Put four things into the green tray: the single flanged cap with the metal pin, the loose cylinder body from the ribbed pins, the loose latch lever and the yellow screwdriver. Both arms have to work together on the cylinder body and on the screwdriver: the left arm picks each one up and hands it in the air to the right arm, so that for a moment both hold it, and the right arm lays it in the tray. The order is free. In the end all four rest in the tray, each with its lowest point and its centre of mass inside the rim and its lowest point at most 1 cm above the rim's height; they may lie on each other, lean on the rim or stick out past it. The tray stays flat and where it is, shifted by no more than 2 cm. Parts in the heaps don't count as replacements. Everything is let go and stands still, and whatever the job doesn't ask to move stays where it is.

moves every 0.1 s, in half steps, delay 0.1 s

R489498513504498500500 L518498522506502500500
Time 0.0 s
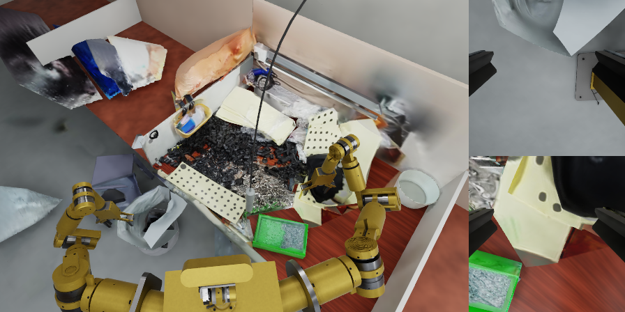C557 R591812396500600501599500510091e627761363 L357812357502600499600498503092e323765330

R475492530508498503500 L535496541510504501500
R462488543510496503489 L557492565516506499500e516476527
R453488554512494503489e487472517 L572492582522508500500e519470534
R445488560514494505484e487472517 L571490590524508502500
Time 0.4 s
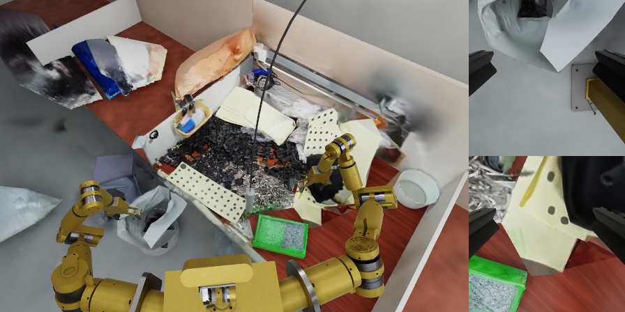C557 R585812402499600506599501514084e624760364 L367810368503600509600497501092e326763334

R448486566516494503491 L575490592524508502500
R444490566516494503488 L581494593524508502500
R441494563514494505492 L581496593524508502500
R441496563514492505489 L581500593522508502500
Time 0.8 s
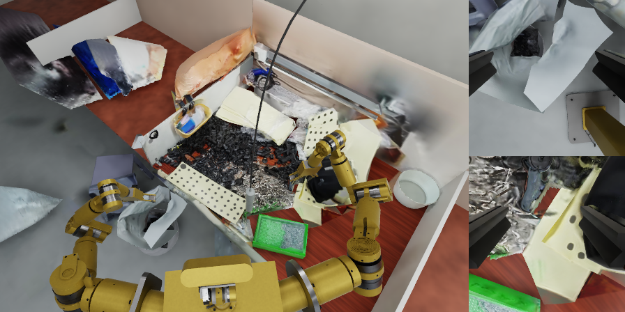C557 R573810415496599516598501519067e619757367 L382808389503596528600498498092e335761341

R441498563514492503493 L579502593522508500500
R441502563516494503491 L577506593520506500500
R441504561516494505494 L577510591520506502500
R443510562514492505492 L577512593520506502500
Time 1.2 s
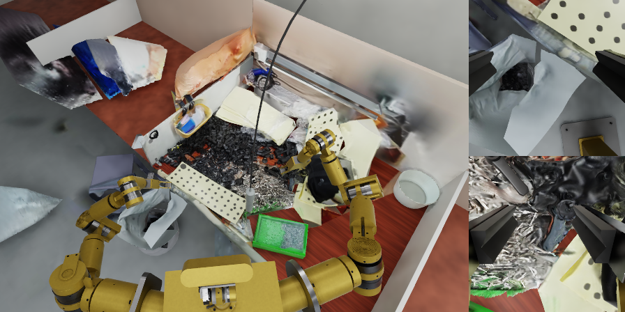C557 R561811429492596527597501524055e611758369 L398807411505590544600497494092e345761345

R443512562514492503495 L577516591518504501500
R445514558512494503493 L575520590518502501500
R443516560514494505500 L575522592520504502500
R450516552512494505495 L571526584516504501500
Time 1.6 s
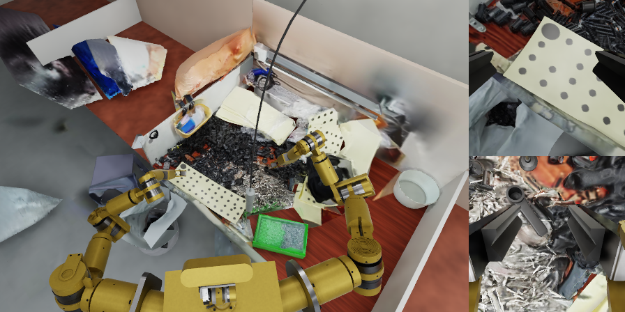C557 R549814442488592536595501530047e604759370 L414810433506581558600498492092e356762348

R458516543510496503500 L566528580514502501500
R469512536508498503500 L551522560512502501500
R476508526506498502500 L537518539508502501500
R491504515 L521512516
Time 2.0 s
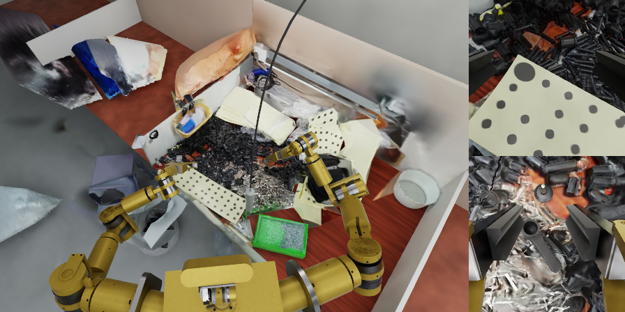C557 R540816451484589542594501533044e599761369 L425813449507575566600499491092e365762349

R498498506 L508506499
R502496504 L502504496
R502496506 L504504496
R502498506 L504504496
R502496504 L502504496
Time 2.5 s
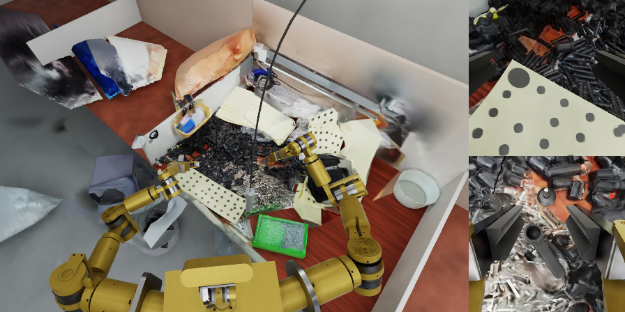C557 R539817451484589543594501534044e599761369 L427814450507574567600499491092e367762350

R502498502 L502504498
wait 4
R497518516500500500492 L511514513500494500487
R492538529500500498492 L522528528500488500487
R488546529498500500490 L533540535498486502472
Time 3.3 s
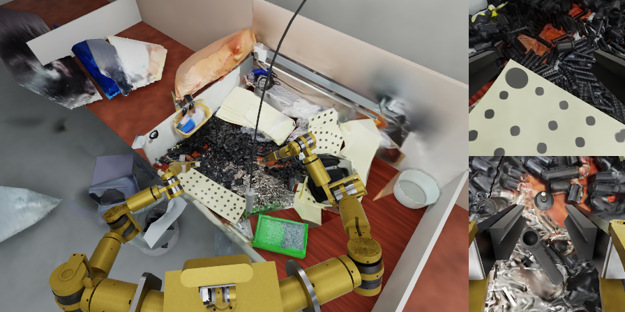C557 R539819454484589543594500533039e598762369 L428817452505575566600499494084e372762350

R486546529498498500495 L541544541500484502481
R490540521 L539540537500486500478
R491532515 L532536531500488500490
R493530513 L520530524500492500491
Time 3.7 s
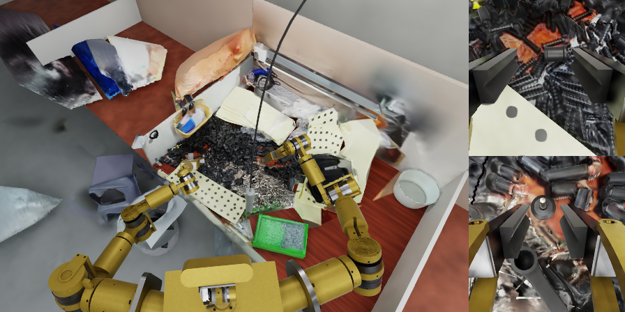C557 R537830460485589542594500534032e592762369 L434827462496575566600500506049e392759348

R493530511 L515526517
R496516506 L507526515
L503524512
R500500500500500502468 L502514506500500500460
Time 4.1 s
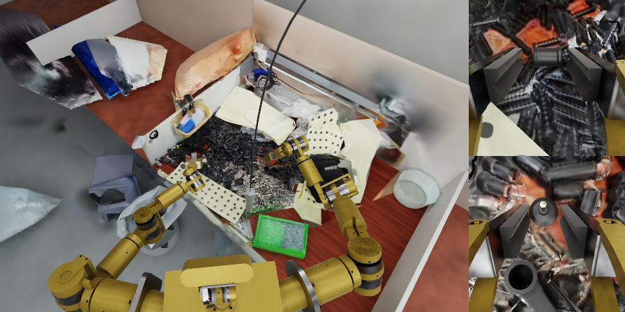C557 R536834462485589542594500534032e590763369 L436833466496575566600499508046e404756345

R500502500500500502468 L504504500500500500460
R502502500500500500481 L502502500500500500467
L500500500500498500474
L500500500500500500474
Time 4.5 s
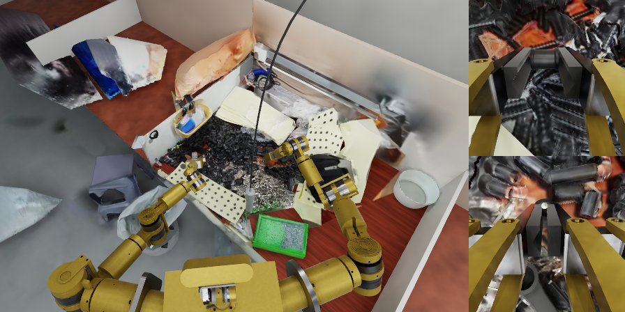C557 R536833462484589542594500534004e590763369 L437833467496574567600499508027e408755344

L502500498500500500474e490500505
hold
L492496505
hold
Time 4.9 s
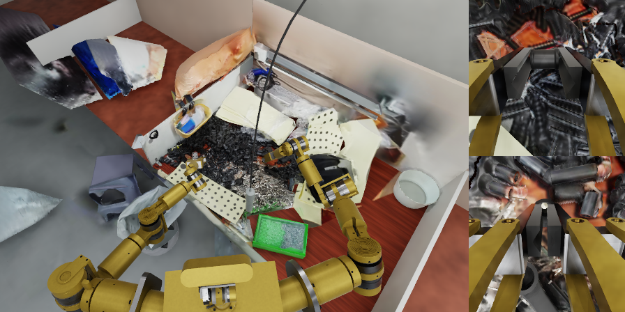C557 R536833462484589542594500535004e590763369 L437833466495574567600499508027e408754344

hold
hold
hold
hold
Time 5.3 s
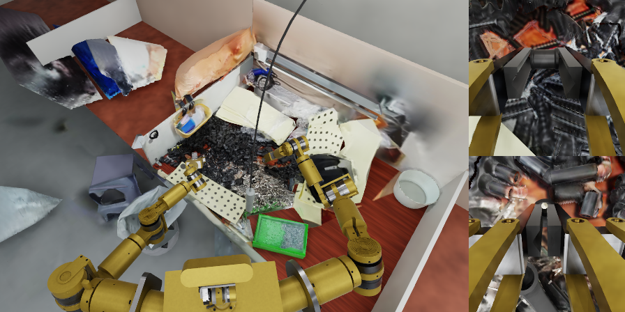C557 R536833462484589542594500535004e590763369 L436833466495574567600499508027e408754344

hold
R502474496 L498486496
R503446492 L500472494
R503422484502504500496 L496462496502502500490
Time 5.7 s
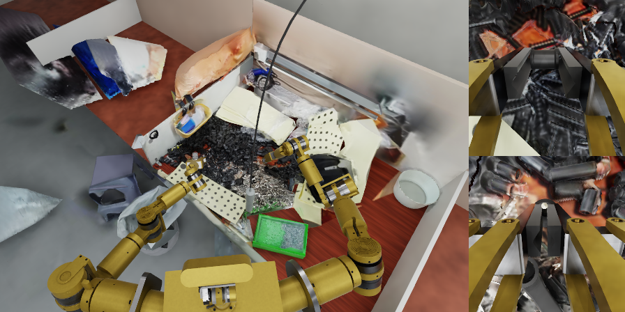C557 R536831461484590541594500535004e591762369 L437832465495575566600500508027e404754346

R504404478502508500496 L497458492
R501430444502510500496 L501456486504508496490
R496460407502512500496 L507456483506514495490e410508521
R493486391502510498496 L510464475509522491490
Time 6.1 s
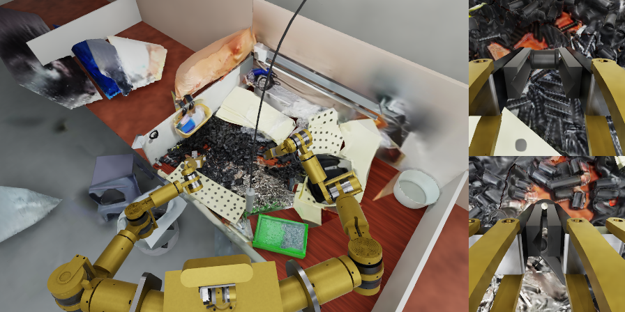C557 R536813448487589544597501526004e594760370 L439820462501572569600497502027e387756350

R495502385500510498496 L508468471513526489490
R494506381500510500496 L511472465513528487490
R492504381500510500496 L509474465513528489490
R490504381500510498496 L507476464513528489490
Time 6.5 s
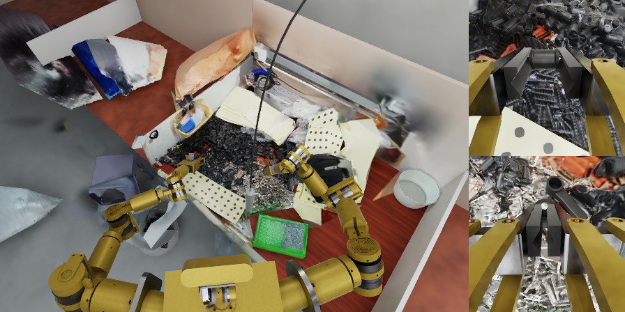C557 R536813426491589544598501518004e595767366 L443813456520565573598490483027e368761350

R486502380502510500496 L509476463513530487490
R484502382502510502496 L509476465513530489490
R486502380500508500496 L509476465513528489490
R486504378500508500496e480450526 L513476463513528489490
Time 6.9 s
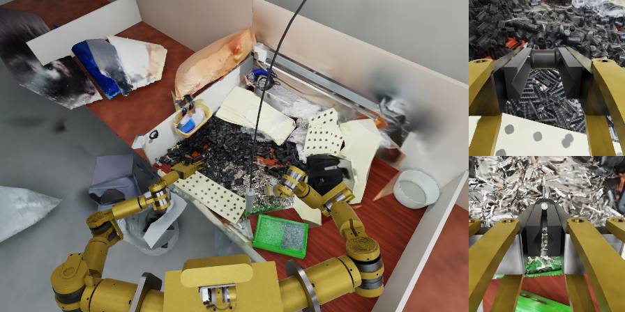C557 R535814401496589545600500507004e590770364 L448806448543554573590485459027e350766344

R482502380500510502496e487388559 L517480463513528489490
R501492390502510496496e457370555 L519480463513528487490
R499490392504508494496 L523478464513528489490
R491490391506506497496 L525478464513528489490
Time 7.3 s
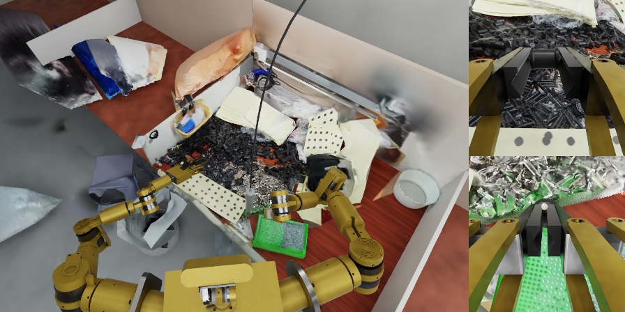C557 R534815372502589545600501495004e579755369 L455798440566539565574483435027e338767338

R481496386504506500496e378460476 L529478464515530489490
R487524439 L535476461515530487490
R487552485500498500496 L535480463513528489490
R503548506 L539476465513530489490
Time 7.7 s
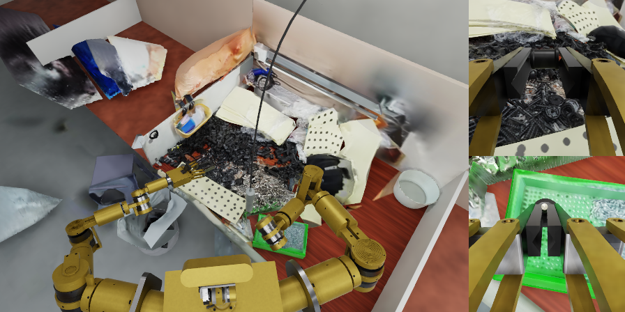C557 R531818358503589546600501492004e565749368 L463793430581526552557484419027e334764337

R505534510e519476514 L543476463515530489490
R505518508500500500520e511462517 L545476468515528489490
R505500514502500498520 L551478462515530489490
R502496504500500500516 L553478462515530489490
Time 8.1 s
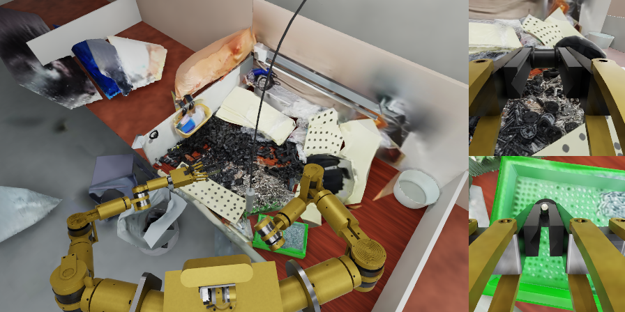C557 R532825359504589545600500491013e568747369 L472787422593513535536490407027e337759342

R500494498 L555478464515530489490
R499470490e482460505 L551482468513526491490
R499446484e472440504 L544484472511522493490
R499432532501494512506 L536488477508516495490
